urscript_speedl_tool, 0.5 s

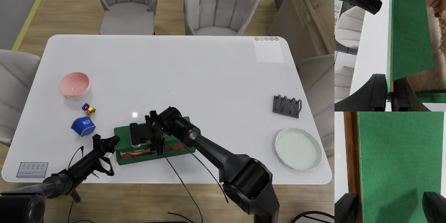R -53 784 331, -28 95 15, -17 -20 96, 63. L -180 791 321, 57 34 75, 8 89 -46, 2. Camera 896, 1 87 49, 100 -1 0

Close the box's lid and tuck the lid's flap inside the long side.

speedl(in_tool([-0.007, -0.017, 0.028, -0.06, 0.01, -0.02]), a=5) # right
rq_move(65) # right
speedl(in_tool([-0.001, 0.022, 0.001, 0.02, 0.01, 0.03]), a=5) # left
rq_move(255) # left
